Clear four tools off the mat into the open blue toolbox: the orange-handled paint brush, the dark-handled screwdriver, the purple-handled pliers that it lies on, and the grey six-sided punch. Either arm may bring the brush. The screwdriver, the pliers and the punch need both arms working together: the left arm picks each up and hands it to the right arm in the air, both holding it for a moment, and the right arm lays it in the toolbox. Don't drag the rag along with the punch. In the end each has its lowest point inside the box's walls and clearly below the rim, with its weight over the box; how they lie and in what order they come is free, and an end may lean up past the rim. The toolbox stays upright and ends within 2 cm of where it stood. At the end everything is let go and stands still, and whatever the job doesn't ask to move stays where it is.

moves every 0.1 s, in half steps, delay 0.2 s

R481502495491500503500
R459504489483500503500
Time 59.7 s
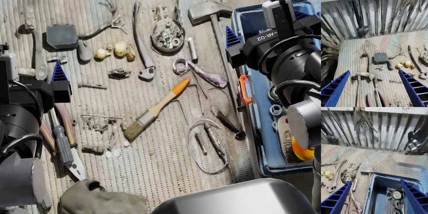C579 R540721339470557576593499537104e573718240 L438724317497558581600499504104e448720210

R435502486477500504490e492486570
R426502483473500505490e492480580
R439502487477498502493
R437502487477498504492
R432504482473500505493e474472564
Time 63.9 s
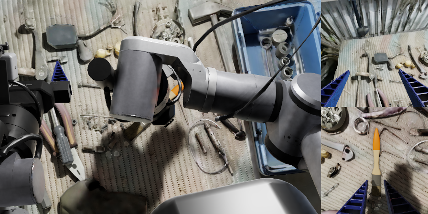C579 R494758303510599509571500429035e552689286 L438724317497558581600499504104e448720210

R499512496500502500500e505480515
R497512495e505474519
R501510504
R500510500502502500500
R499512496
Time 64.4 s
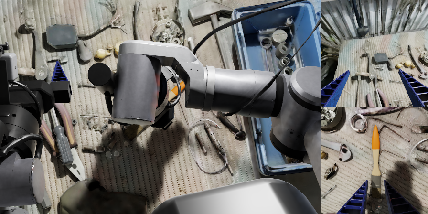C579 R494760303510599509570500429035e552686288 L438724317497558581600499504104e448720210

R497512493e502484511
R497510495e500480512
R503510507
R502512500
R500512498
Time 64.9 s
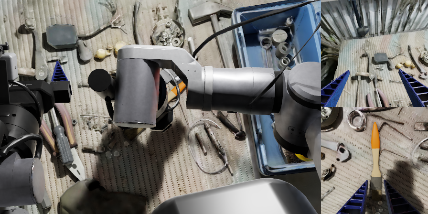C579 R494763302510599510569500428035e552684289 L438724317497558581600499504104e448720210

R498512498
R498512498e497490506
R500512498e499490506
R503510505
R502510502
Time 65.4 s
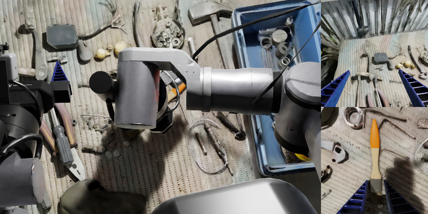C579 R493766302510599510569500428035e552684289 L438724317497558581600499504104e448720210

R500510498
R499512496
R498512498
R500500500
hold
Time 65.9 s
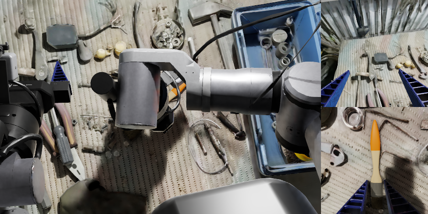C579 R494768302510599510569500428035e552684289 L438724317497558581600499504104e448720210

hold
hold
hold
hold
R498500500500500500465
R500500500500500500465
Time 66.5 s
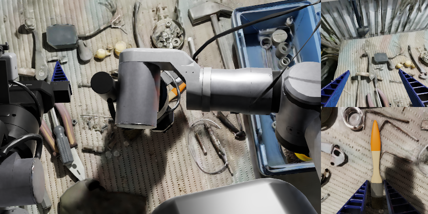C579 R494768302510599510569500428035e552684289 L438724317497558581600499504104e448720210

R500500500500500500476
R500500500500500500476
R500500500500500500476
R500482500
R500464500
R497428504
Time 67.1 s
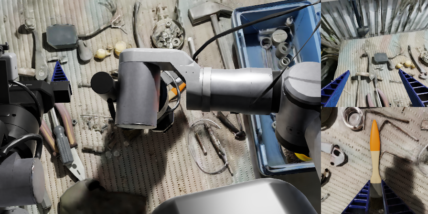C579 R494767302510599510569500428024e552684289 L438724317497558581600499504104e448720210

R498404502
R493434505
R495478503e499480508
Re499490504
R501498504
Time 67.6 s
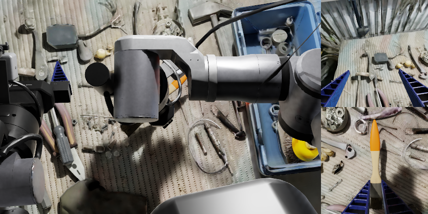C579 R494753302510599510569500428024e553678292 L438724317497558581600499504104e448720210

hold
hold
R504478501500492500490 L510502492494500499500
R508458501500482500490 L518504481489500496500
R512438502502476500490 L529502475485498493489e467492514
R516430501502474500490 L534504469481498493489e456490519
